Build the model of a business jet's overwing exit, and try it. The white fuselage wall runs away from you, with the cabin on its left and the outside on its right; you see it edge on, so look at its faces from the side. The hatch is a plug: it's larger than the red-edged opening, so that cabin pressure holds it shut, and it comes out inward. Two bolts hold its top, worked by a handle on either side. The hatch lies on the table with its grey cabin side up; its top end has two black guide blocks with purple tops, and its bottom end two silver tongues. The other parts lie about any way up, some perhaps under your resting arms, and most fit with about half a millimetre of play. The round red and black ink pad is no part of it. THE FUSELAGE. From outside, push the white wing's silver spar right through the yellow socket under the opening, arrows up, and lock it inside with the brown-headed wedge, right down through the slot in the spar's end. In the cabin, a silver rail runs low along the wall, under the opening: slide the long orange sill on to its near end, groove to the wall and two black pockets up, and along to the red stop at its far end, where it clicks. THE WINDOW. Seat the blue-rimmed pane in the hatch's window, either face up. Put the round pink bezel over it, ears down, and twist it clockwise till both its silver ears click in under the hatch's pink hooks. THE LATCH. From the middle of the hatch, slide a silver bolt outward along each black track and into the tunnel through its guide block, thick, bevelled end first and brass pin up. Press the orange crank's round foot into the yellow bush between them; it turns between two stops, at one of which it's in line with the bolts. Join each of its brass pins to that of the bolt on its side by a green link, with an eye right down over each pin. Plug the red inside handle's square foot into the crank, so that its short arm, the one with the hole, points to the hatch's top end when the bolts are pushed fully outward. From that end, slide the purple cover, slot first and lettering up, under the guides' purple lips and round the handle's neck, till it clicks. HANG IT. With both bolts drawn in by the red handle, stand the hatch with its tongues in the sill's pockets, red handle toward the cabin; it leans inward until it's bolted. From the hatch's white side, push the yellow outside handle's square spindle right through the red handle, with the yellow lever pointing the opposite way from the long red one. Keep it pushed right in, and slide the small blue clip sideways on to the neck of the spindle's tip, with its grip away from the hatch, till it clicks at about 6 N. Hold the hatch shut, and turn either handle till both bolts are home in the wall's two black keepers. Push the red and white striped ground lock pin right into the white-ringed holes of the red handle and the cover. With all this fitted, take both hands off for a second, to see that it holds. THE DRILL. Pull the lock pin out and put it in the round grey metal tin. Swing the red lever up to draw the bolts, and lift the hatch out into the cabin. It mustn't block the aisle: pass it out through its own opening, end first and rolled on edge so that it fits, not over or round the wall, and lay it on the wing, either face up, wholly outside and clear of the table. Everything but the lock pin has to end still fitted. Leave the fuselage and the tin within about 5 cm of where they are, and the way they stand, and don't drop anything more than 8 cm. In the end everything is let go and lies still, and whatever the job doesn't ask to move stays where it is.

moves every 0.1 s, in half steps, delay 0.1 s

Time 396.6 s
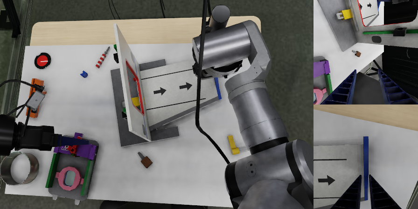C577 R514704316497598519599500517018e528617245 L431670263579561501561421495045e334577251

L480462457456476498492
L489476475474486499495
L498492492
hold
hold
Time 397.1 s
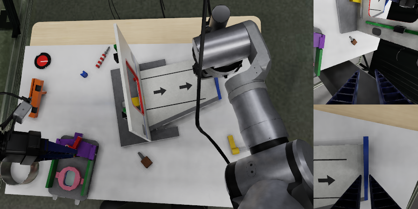C577 R514704316497598519599500517018e528617245 L428664256579561497560423521035e331570249

hold
R500478496
R502456492
R506444494
R510446494504500500500
R546456500524500497500
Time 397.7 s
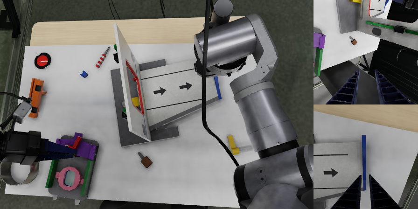C577 R516696315497598520599499517018e533616241 L428664256579561497560423521035e331570249

R578468502542498496500
R568468468542490502509
R533460440540480508509
R490460418527476515508
R463468404513478519500
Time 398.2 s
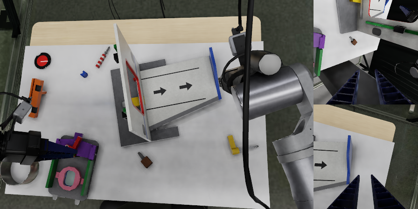C577 R528686308491587549597496525027e547614215 L428664256579561497560423521035e331570249

R445470407505480522505
R443476403499484520500
R439472409497486520500
R437472409493488520500
R439474409491490522500
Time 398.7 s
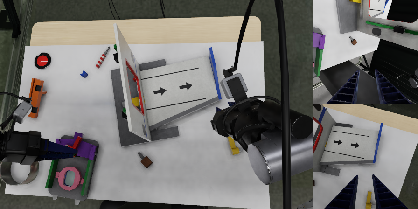C577 R515679285468582548591512540032e553605192 L428664256579561497560423521035e331570249

R437476409491492522500e514452451
R444506413489490511506e502470462
R444536415488486501506
R440558423492484494506
R438568431494484490500
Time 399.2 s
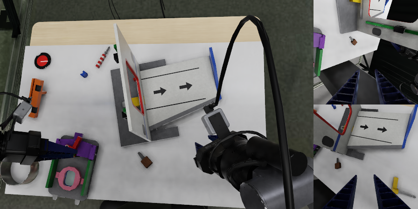C577 R502679265457581539586524546037e553599182 L428664256579561497560423521035e331570249

R427564440497482488505
R419560444499482488500
R404546455505482488506
R394534465509480488500
R385514476516482491506
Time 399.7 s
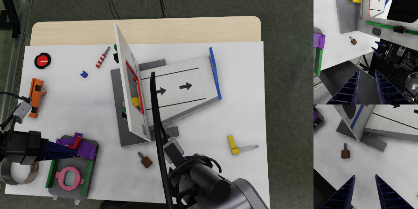C577 R483696251463587533579510561045e538611176 L428664256579561497560423521035e331570249

R383502486520484491500
R425498488510492497500
R470498492
hold
hold
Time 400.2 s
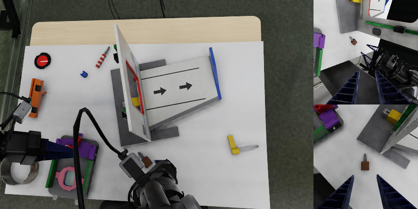C577 R466697248464585538573500568050e523616171 L428664256579561497560423521035e331570249

hold
R496512502500500500493
R494522504502500500493
R490526508502500500495
R490524506502500502500
R494514506
R494514502500500500493
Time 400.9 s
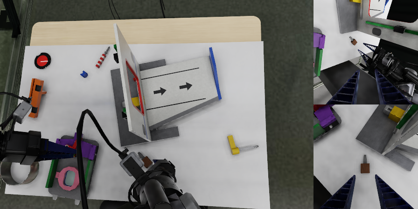C577 R464702249464585539574500568044e522617172 L428664256579561497560423521035e331570249

R494508504500500500493
R496504502502500500495
hold
hold
hold
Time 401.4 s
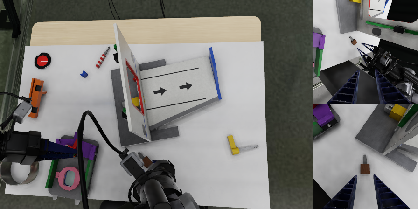C577 R464703250464585540574499567036e521618173 L428664256579561497560423521035e331570249

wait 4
R496506504
R494512506
R494514508
R496514506
R496512506
